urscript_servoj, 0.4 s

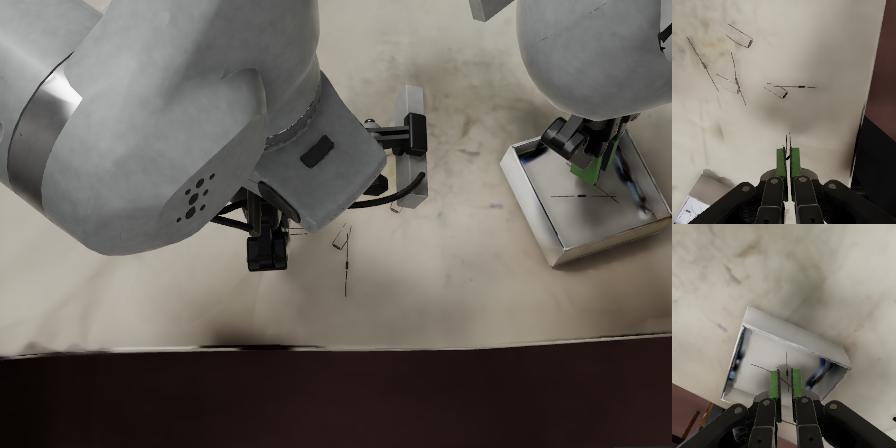R joints 21 -2 -4 -162 -1 149 -25, 304 -201 44, -17 -5 -98, 69 -72 -8, 12. L joints -20 -6 -26 -166 -9 159 51, 244 60 53, -2 0 -100, -100 -3 2, 6. Camera -14 2 689, 38 1 -93, -1 -100 -2
servoj([0.3746, -0.0357, -0.0630, -2.8205, -0.0158, 2.5984, -0.4311]) # right
rq_move(219) # right
servoj([-0.3507, -0.0970, -0.4531, -2.8920, -0.1523, 2.7809, 0.8939]) # left
rq_move(238) # left

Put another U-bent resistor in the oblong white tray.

rq_move(220) # right
servoj([-0.2826, -0.2036, -0.3262, -2.9438, -0.1636, 2.7067, 1.1061]) # left
rq_move(255) # left
